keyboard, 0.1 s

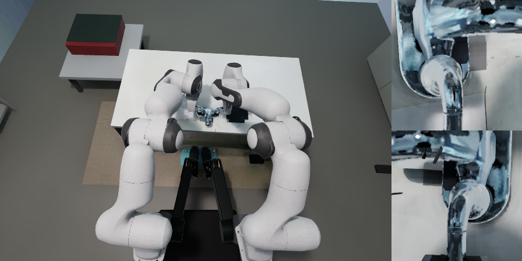R 186 1065 621, -5 95 -31, 3 31 95, 12. L 2 1063 634, -2 95 -32, -12 -32 -94, 12. Camera 1127, 1 91 41, 100 -2 0

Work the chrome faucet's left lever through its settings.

R> a1 s6 e4 x12 L> s1 x12
